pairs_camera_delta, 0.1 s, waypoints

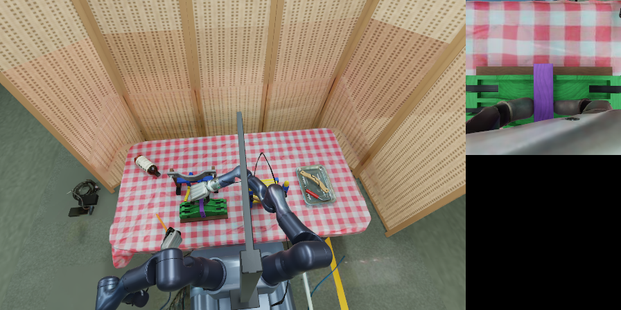R -161 251 1252, 7 82 57, -99 10 -3, 19, tips -10 94 115, -27 111 146, -30 76 98, -43 78 82, -58 81 72. L -321 400 1227, -38 -8 92, 78 -57 27, 17, tips -4 93 114, 16 108 145, 17 78 90, 32 83 76, 51 85 69. Camera 1282, -2 -56 -83

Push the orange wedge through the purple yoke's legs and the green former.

R: position x=+0 y=+0 z=+0 rotation rx=+0.3 ry=+0.3 rz=+0.0 grip=-19 thumb thumb_x=+0 thumb_y=+0 thumb_z=+0 index index_x=+0 index_y=-1 index_z=+0 little little_x=+0 little_y=+0 little_z=+0 | L: position x=+49 y=+17 z=-13 rotation rx=+1.5 ry=+2.6 rz=+5.1 grip=-17
